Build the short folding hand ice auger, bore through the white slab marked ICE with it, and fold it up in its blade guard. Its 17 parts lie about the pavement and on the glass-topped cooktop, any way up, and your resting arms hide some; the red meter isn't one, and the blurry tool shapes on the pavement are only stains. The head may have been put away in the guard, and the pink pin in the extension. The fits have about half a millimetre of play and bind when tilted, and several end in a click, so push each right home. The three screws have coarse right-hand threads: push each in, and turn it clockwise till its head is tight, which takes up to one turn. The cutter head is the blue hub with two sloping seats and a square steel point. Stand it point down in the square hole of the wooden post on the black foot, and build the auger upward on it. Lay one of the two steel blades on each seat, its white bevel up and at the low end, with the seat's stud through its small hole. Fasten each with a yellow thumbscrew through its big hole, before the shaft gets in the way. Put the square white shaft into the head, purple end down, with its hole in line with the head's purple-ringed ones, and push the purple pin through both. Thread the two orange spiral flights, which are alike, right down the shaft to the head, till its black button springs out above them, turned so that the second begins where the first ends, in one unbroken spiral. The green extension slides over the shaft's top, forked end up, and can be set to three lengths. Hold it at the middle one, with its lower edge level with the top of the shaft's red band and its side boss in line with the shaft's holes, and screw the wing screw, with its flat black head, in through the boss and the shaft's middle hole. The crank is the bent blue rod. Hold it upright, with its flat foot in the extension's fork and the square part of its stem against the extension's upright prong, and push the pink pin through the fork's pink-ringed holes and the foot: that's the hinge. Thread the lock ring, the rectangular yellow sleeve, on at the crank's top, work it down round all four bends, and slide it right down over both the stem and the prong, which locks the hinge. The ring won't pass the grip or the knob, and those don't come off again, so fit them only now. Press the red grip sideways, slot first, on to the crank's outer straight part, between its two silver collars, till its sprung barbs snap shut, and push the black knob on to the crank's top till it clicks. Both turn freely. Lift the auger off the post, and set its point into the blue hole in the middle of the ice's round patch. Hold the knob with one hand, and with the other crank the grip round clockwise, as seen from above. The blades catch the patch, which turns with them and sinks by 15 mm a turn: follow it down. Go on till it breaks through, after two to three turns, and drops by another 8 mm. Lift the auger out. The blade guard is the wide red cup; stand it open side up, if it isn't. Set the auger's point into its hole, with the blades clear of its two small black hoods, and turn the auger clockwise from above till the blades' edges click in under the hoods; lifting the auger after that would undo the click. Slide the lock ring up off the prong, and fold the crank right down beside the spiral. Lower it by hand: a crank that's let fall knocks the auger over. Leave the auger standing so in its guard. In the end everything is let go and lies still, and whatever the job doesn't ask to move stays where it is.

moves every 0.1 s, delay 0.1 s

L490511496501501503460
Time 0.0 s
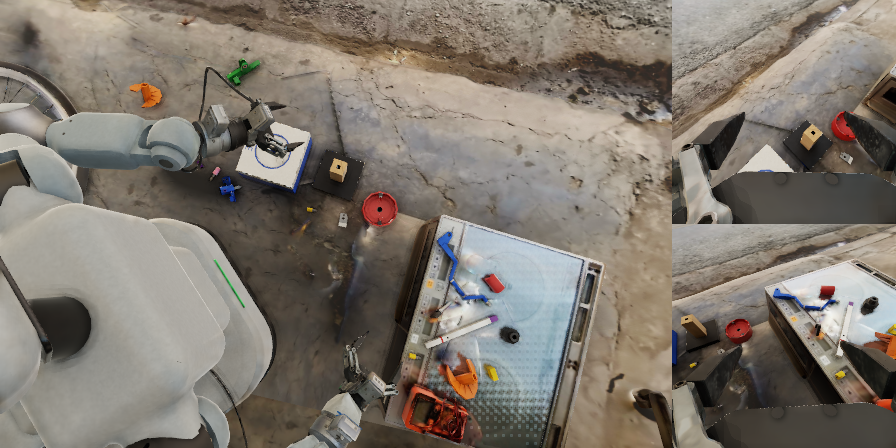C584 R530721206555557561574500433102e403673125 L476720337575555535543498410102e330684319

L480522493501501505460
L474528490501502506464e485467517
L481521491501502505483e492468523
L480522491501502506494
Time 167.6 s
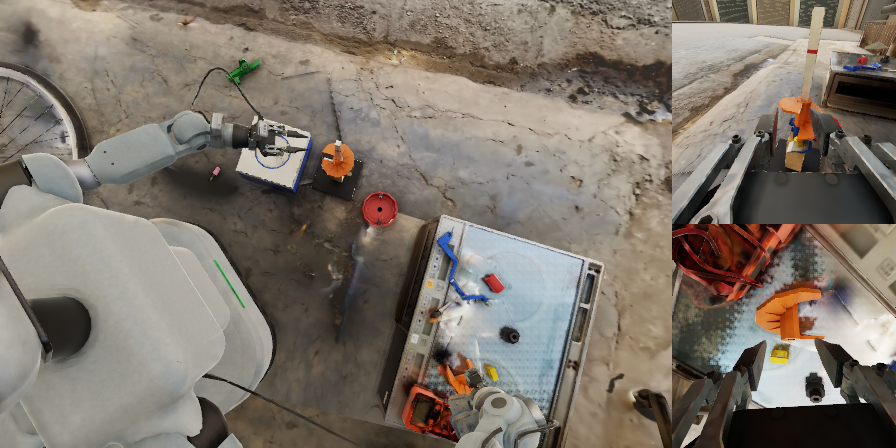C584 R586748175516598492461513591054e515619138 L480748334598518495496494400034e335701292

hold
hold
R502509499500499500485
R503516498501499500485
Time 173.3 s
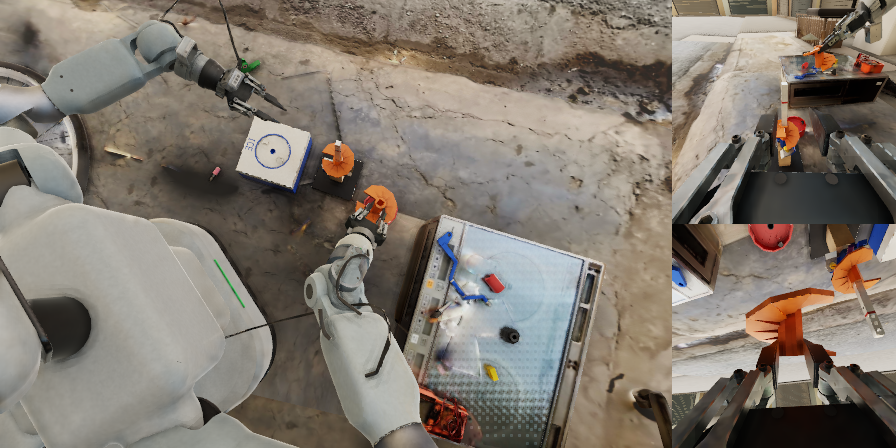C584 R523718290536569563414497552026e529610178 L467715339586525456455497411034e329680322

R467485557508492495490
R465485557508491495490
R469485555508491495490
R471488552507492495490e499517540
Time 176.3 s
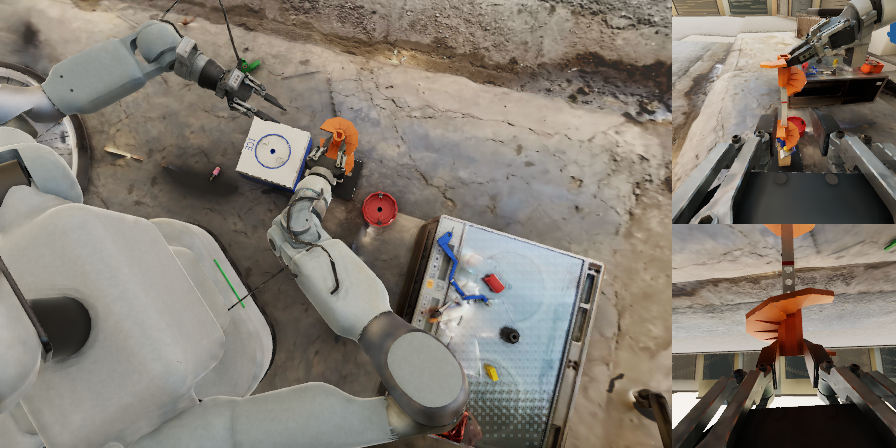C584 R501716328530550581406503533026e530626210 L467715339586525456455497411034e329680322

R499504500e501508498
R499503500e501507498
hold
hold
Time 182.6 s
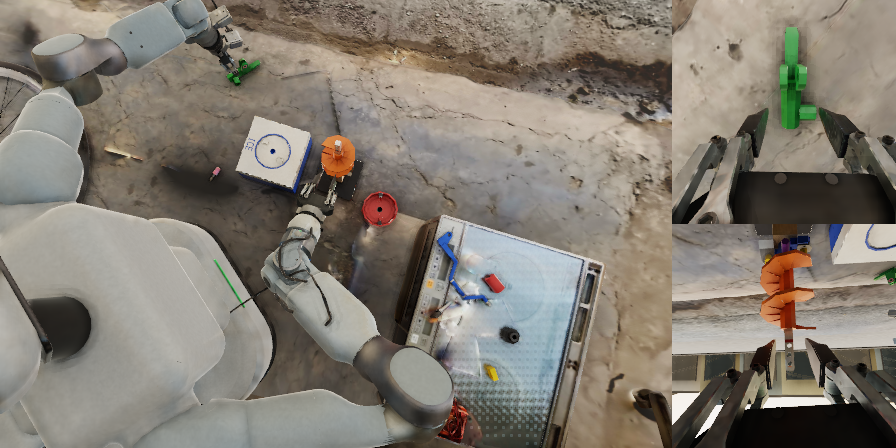C584 R495735311530550581406503533034e531648199 L412800418513599506550499413056e364679348

L501499502
L501499502
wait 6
L501509500501500500492
L501516501501500500492
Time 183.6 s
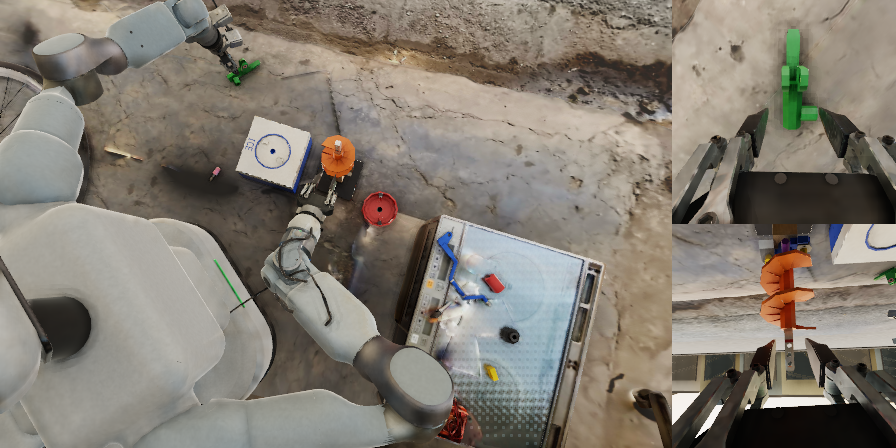C584 R495735311530550581406503533034e531648199 L412800419513599507549500413055e365679348

L500515499500500500494
L499510502
L499509503
L501510501
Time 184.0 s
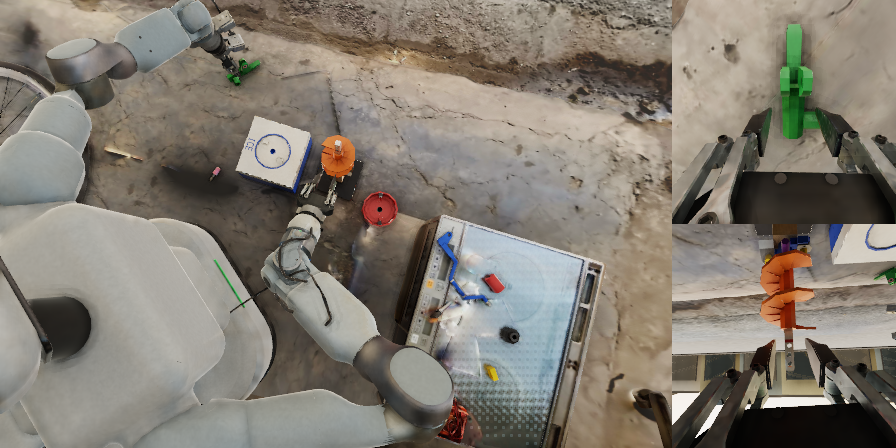C584 R495735311530550581406503533034e531648199 L413806419514599507549500413049e369682347

L500507500
L499505501
L499506502
L500507501
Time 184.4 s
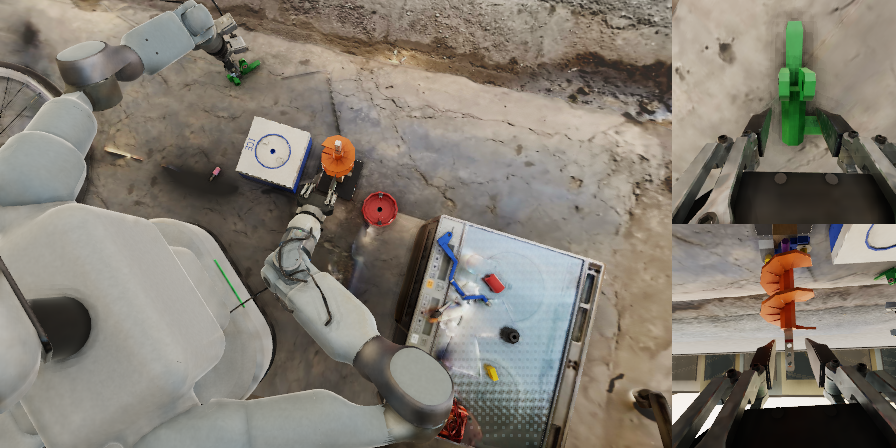C584 R495735311530550581406503533034e531648199 L413809419514599507549500413049e373683347

L500507501e511499502
L499504501e507497503
L497502502
L498500501
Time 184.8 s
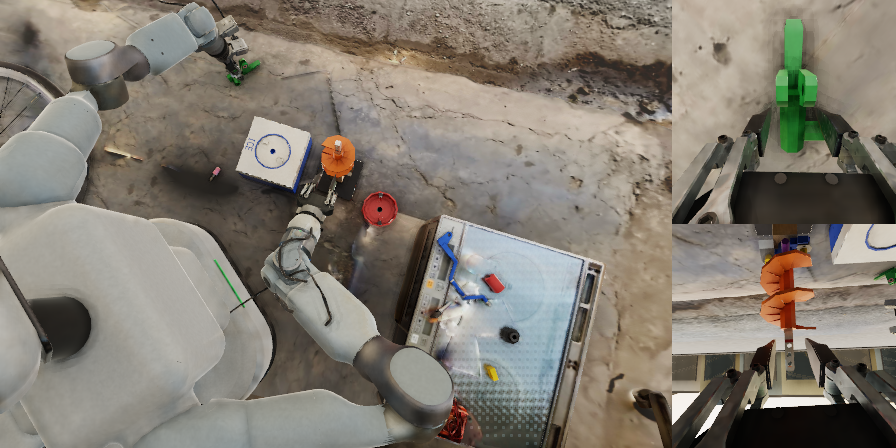C584 R495735311530550581406503533034e531648199 L414811419514599507549500413049e376683347

hold
hold
hold
hold
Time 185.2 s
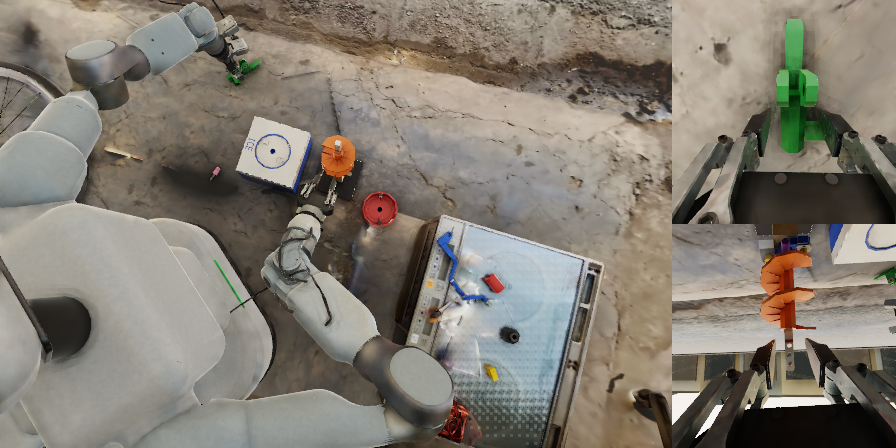C584 R495735311530550581406503533034e531648199 L414811419513599507549500413049e376683347

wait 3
L500500500500500500460
L500500500500500500460
L500500500500500500463
L500500500500500500475
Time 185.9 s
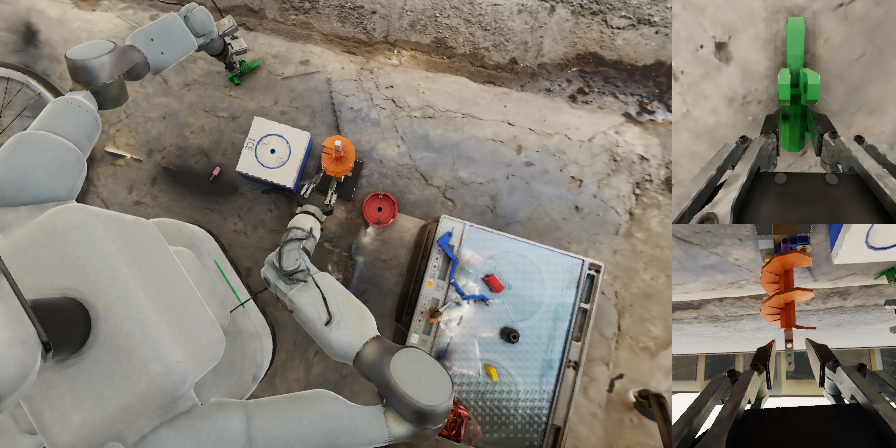C584 R495735311530550581406503533034e531648198 L413811419513599507549500413026e376683347

L500500500500500500475
L500500500500500500475
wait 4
R505495499504500512500 L500485500
R510491498508501523500 L500470500
R520486498509503525500 L514456491501503494490
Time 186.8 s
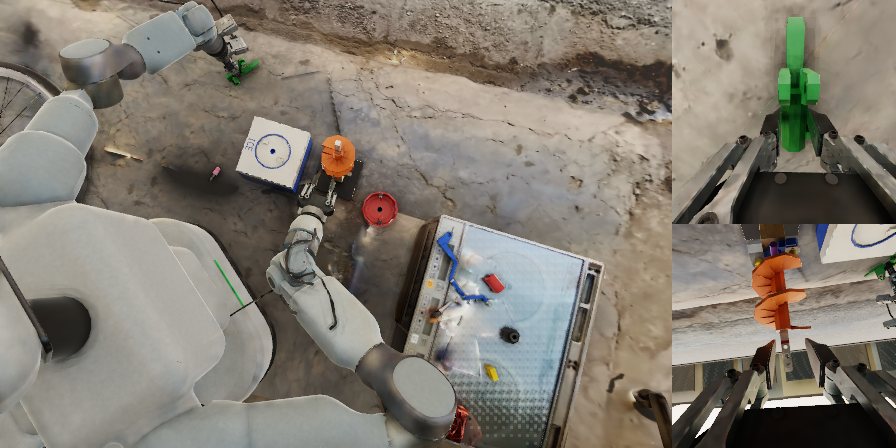C584 R495735310523551583406489532034e531648192 L412807419513599507550500413026e371681347

R516486499510502526500 L529451475501506488490
R518486499510502526500e491508451 L534451465500508486490
R518489498509502526500e489512457 L533451464501509486490e458460502
R518489499509503527500 L532452464501509486490e466455503
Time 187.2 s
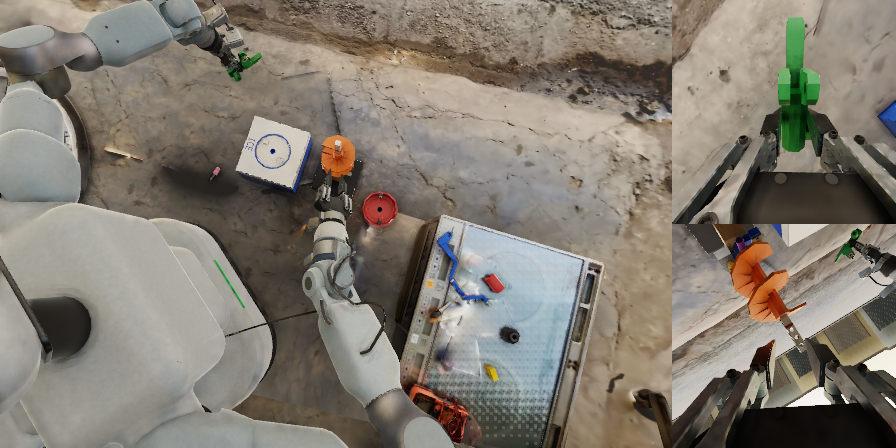C584 R499729310505545589419449530034e529648172 L422788411529595508545494411026e351669348

R518489499509503526500 L529454463501509488490
R517490498509502526500 L531457461501508487490
R517491497509502526500 L532455462501508486490
R518491497509502526500 L531456461501508486490
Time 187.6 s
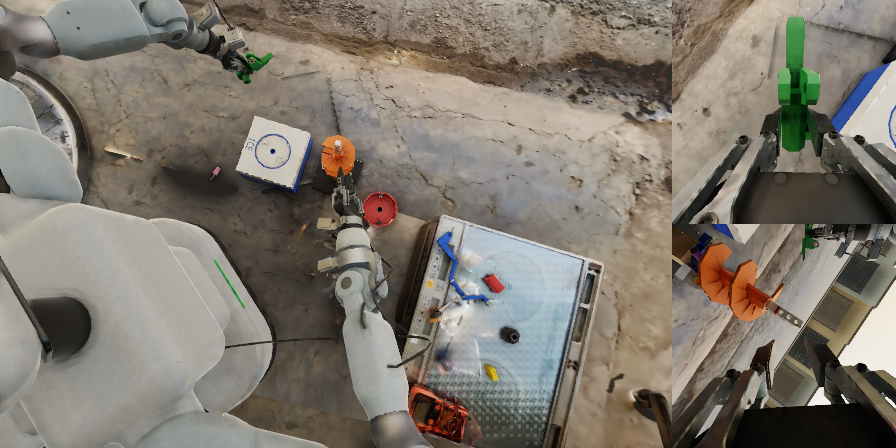C584 R504723310491531595447418522034e526651163 L435768398548587506533488406026e340652349

R517491498509502526500e492518492 L532457461501508485490
R517492498509502526500e492520495 L532459459501509485490
R517492498509502527500 L531460459501509486490
R511497499504501515500 L531462458500508486490
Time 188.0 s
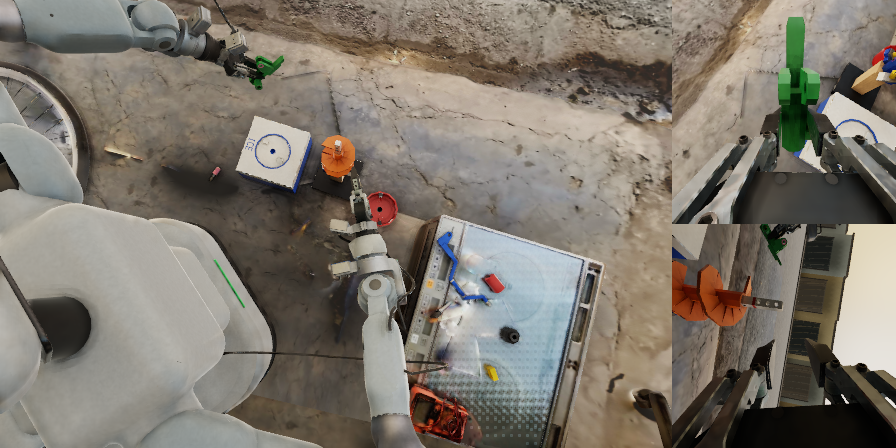C584 R510718309484513598485402510034e523657160 L449749384567574502519485403026e339635350

R503501500 L531464458500508485490
R499500501 L532466457501509484490
L534466457501508484490
L535466457501508483490
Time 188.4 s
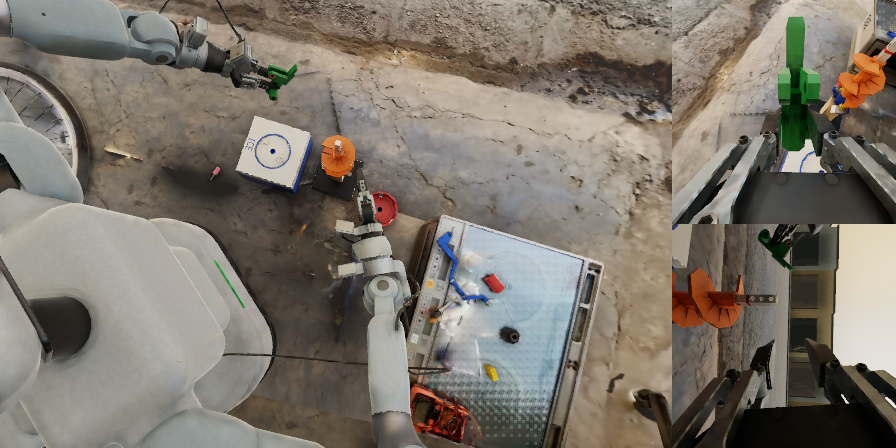C584 R512718308484510598493401508034e523659160 L463734368582557495504484401026e340628351

R498499501 L538465457501509482490
R498499501 L539468457500509482490
L541466457501509481490
L542467457501508480490
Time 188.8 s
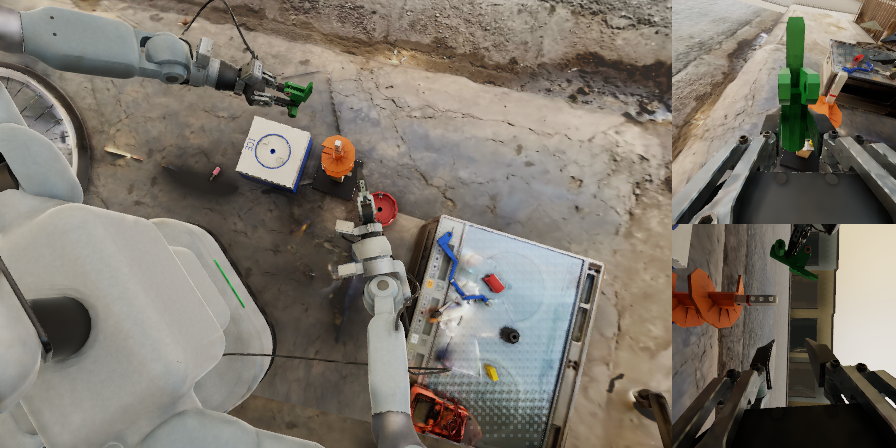C584 R512718308483510598493401508034e523659160 L478721351592535484488487402026e339639350

L542469457501509480490
L541475459501509480490
L540481463501507481490
L530498471500505486490
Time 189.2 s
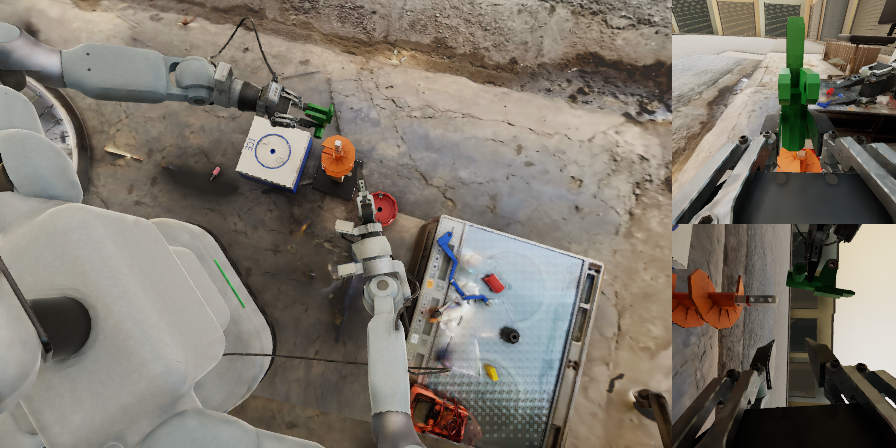C584 R512718308483510598493401509034e523659160 L495711333596509472472495404026e341663345

L521509480500504490490
L511510493500502495490
L504504499
L501499502
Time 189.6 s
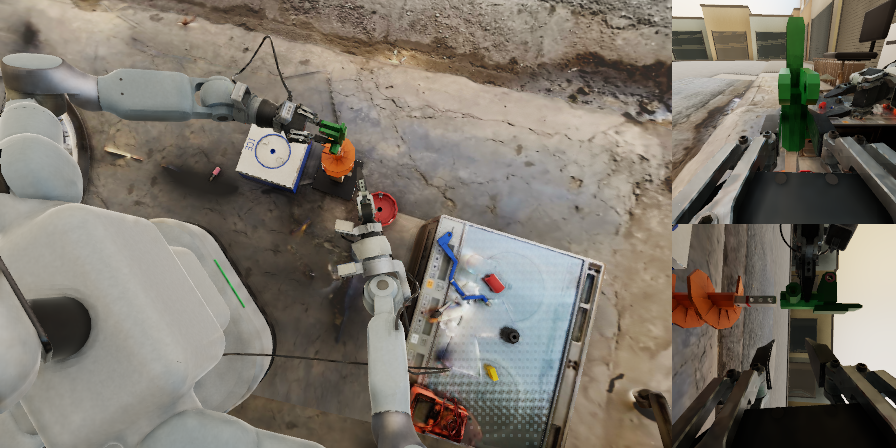C584 R512718308483510598493401508034e523659160 L502713325594498467467499406026e347678340

L501498500
hold
hold
hold
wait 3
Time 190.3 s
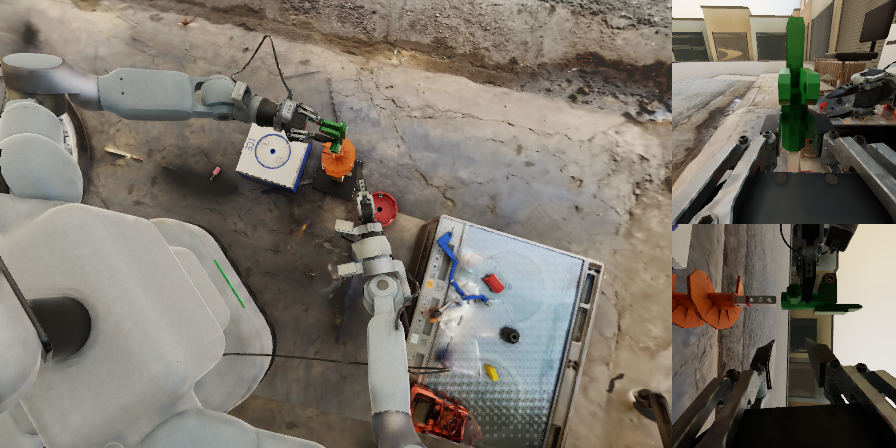C584 R512718308483510598493401508034e523659160 L502713326595498467467499405026e347679340

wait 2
L500504500
L501507500
L501508500
L500506501
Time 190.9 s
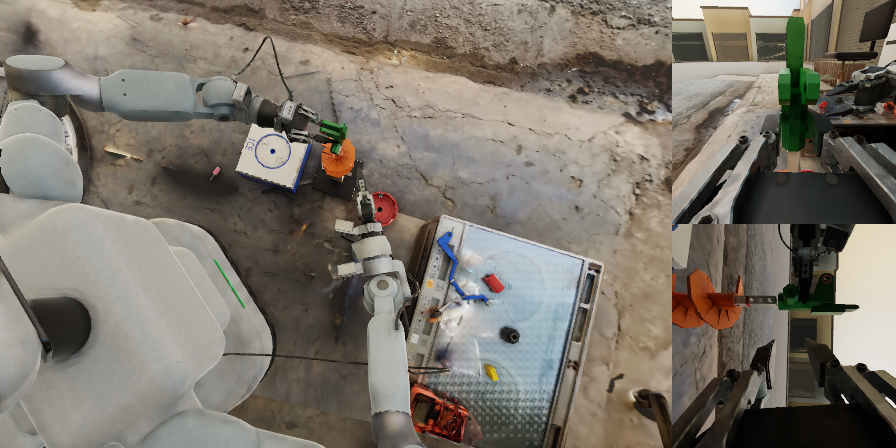C584 R512718308483510598493401508034e523659160 L502714326594498467467499406026e348679340

L500505501
L500506500
L500506499
L500506500
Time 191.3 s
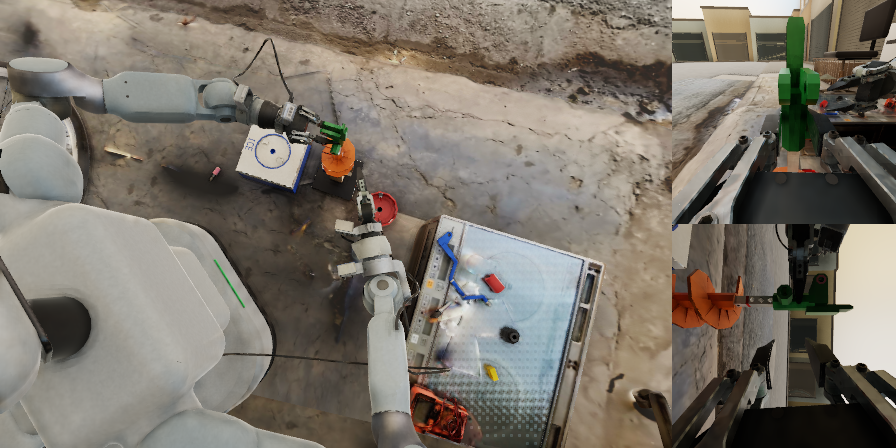C584 R512718308483510598493401508034e523659160 L503716326594498467467499406026e349681339

L500506500
L500506500
L500504500
hold
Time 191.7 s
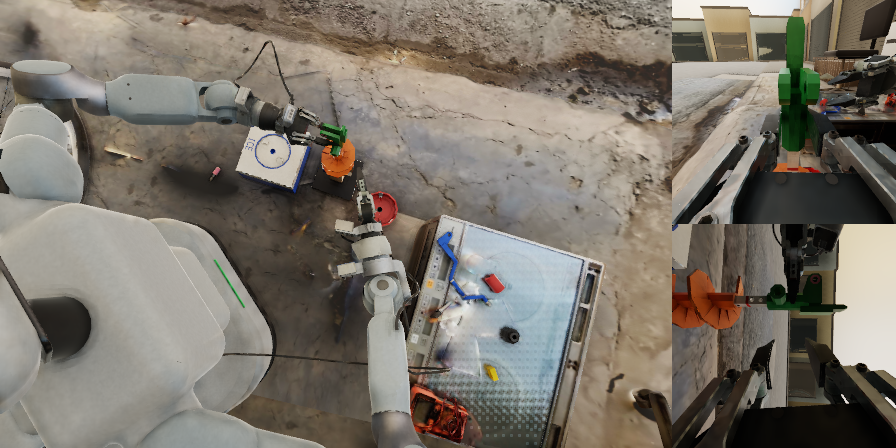C584 R512718308483510598493401508034e523659160 L502718326594498467467499406026e349682339

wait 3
L500500501
L500505501
L500510501
L500512500
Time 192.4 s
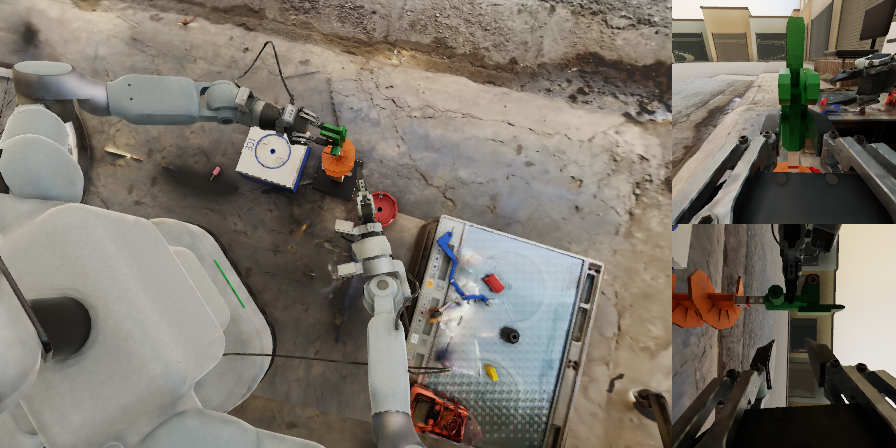C584 R512718308483510598493401508034e523659160 L503720326594497467467499406026e349682338

L500510500
L500508501
L500508501
L500508501
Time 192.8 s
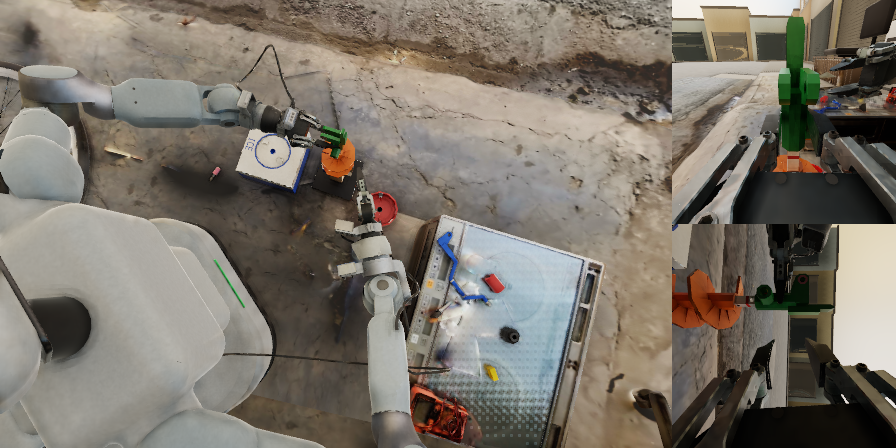C584 R512718308483510598493401508034e523659160 L503724326594498467467499406026e350684337

L500508500
L500506500
L500503500
hold
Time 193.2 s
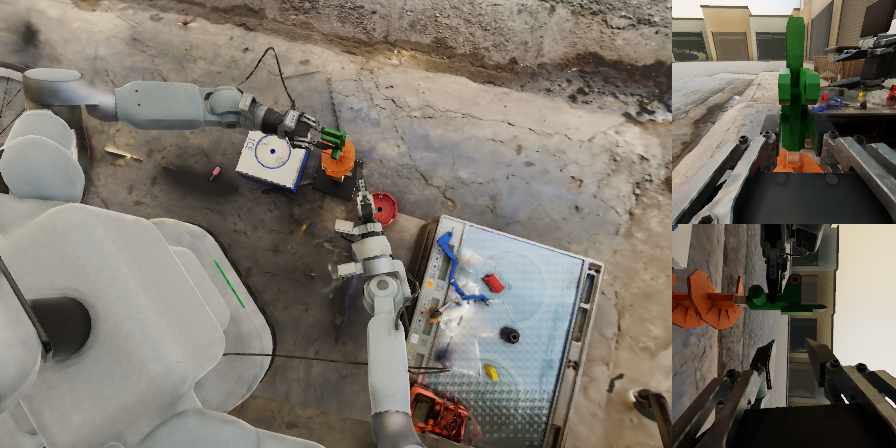C584 R512718308483510598493401508034e523659159 L503726326594498467467499406026e351686337

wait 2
R511509479504507510500
R521517457507514521500
R527532442506517525500
R525530444506517524500
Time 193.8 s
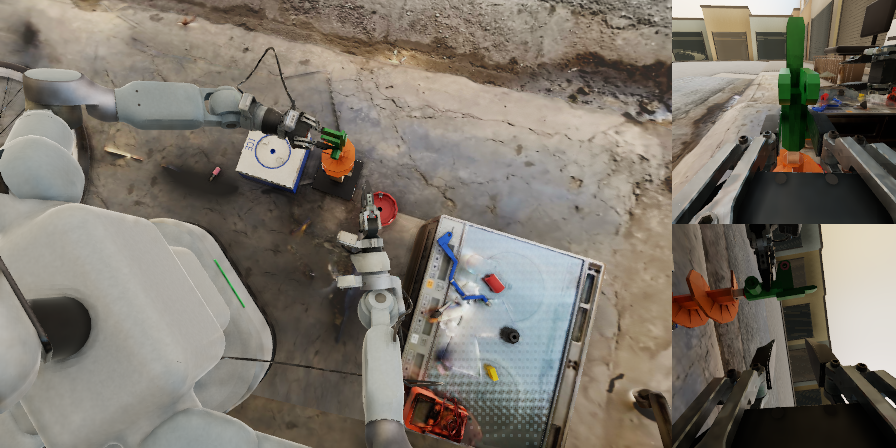C584 R518720298495499600513401500034e519662154 L503726326594498467467499406026e351686337

R524529445506517524500e477516474
R524527444507517525500e476515475
R525527444507517525500
R524527444507517524500
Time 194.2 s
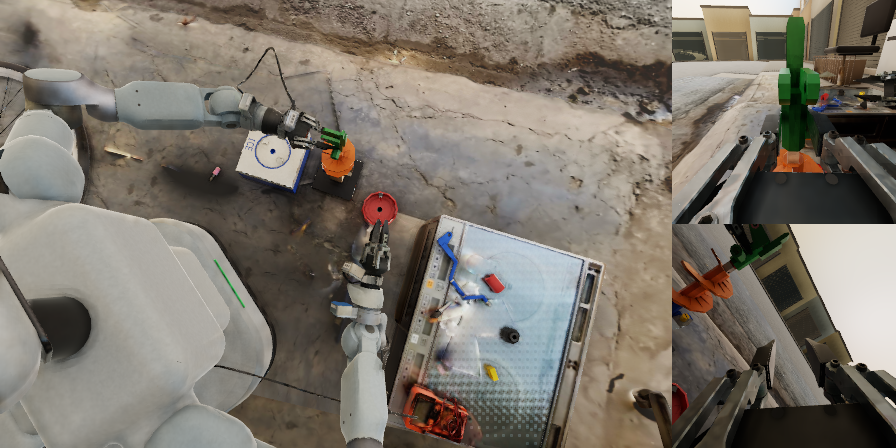C584 R529729277521491597546413482034e511668145 L503726326594498467467499406026e351686337

R524526445507517524500
R523526445506516524500
R523525445506516524500e483501481
R524524444507517524500e483499481
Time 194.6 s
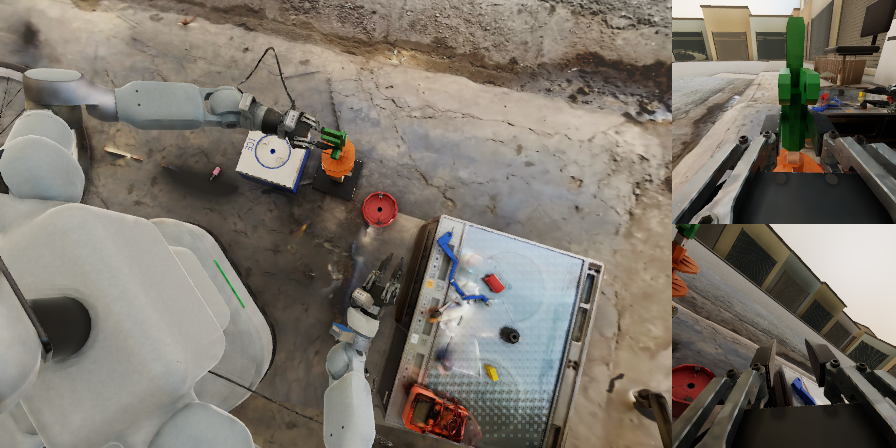C584 R540739255547494588567438460034e506669139 L503726326594498467467499406026e351686337

R523524445507517524500
R522523446507516523500
R522522446507516523500
R521523446507516524500e465495468
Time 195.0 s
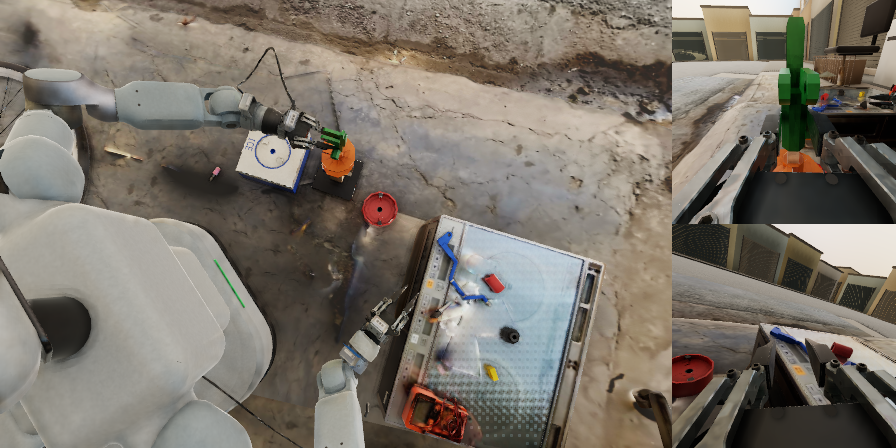C584 R552749232568506573571469436034e500667132 L503726326594498467467499406026e351686337

R522521446508516524500e455497464
R526521440509519526500e466490471
R518510459504512514500
R504500489
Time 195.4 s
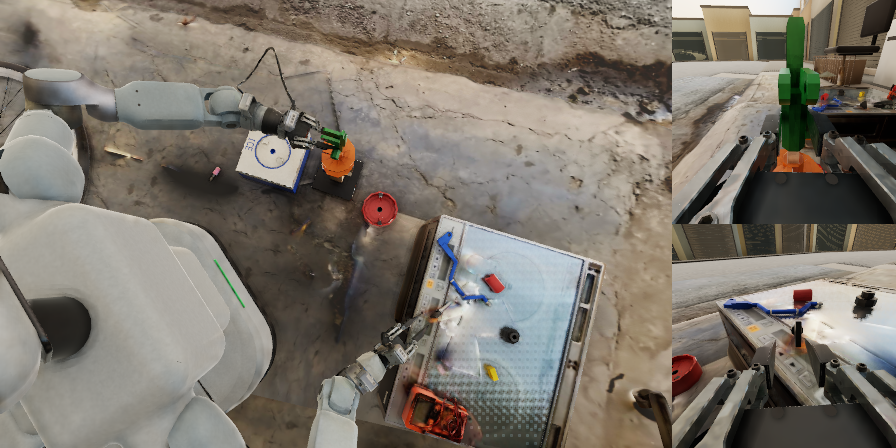C584 R561758212578524558560499420034e489665122 L503726326594498467467499406026e351686337

R498501500
hold
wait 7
R507502505501500500494
R513504509501499500494
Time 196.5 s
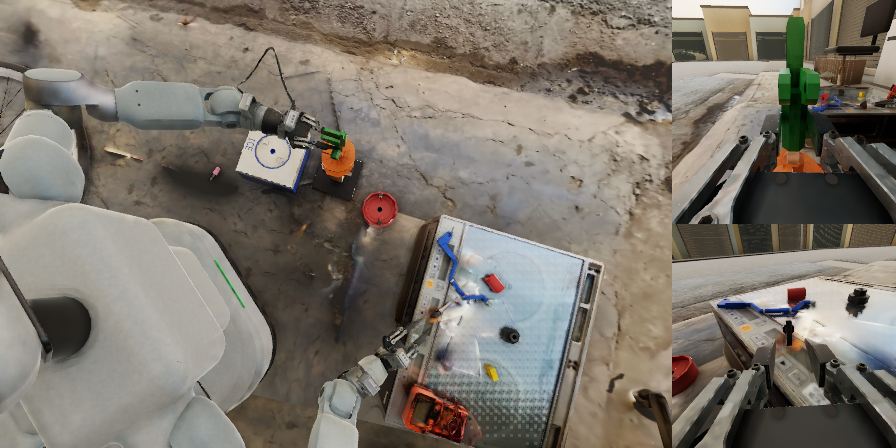C584 R562758211578525557559500419033e488664121 L503726326594498467467499406026e351686337

R513502508
R512501505e491511500
R510502506e488512499
R510501504
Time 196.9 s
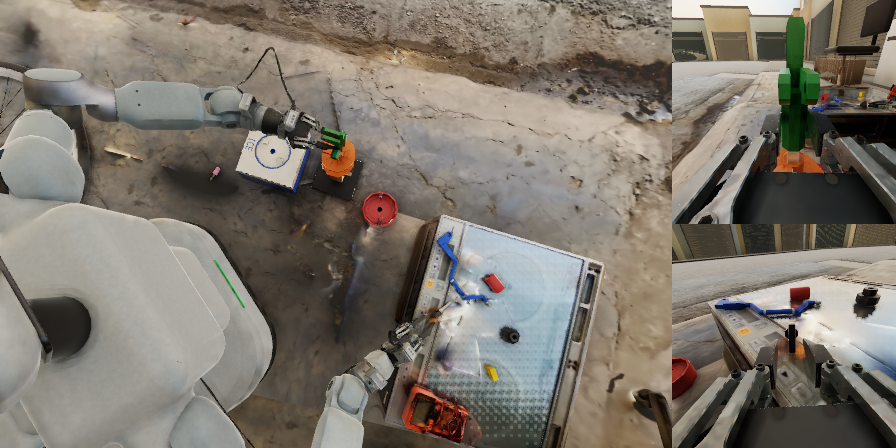C584 R566760214577525558560500420029e487668122 L503726326594498467467499406026e351686337

R507501502
R505501503
R505501503e491508500
R506500504e489510499
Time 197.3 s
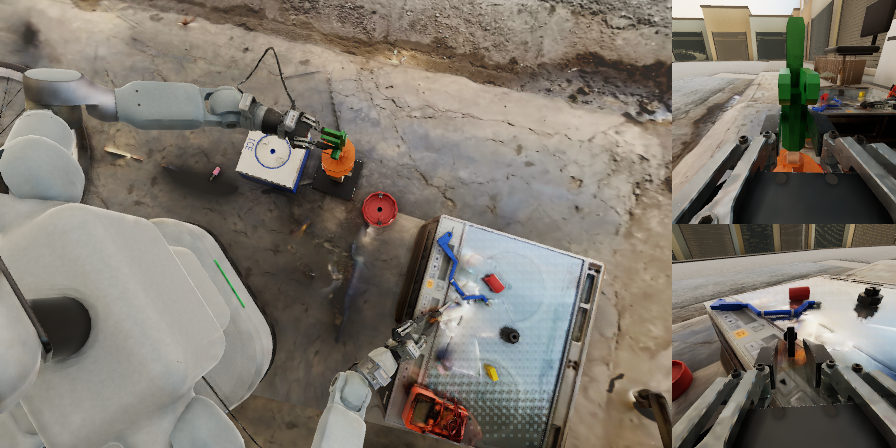C584 R568760216577525558560500420029e485670122 L503726326594498467467499406026e351686337

R507501501
R506501502
R504500501
R502499501e495503499
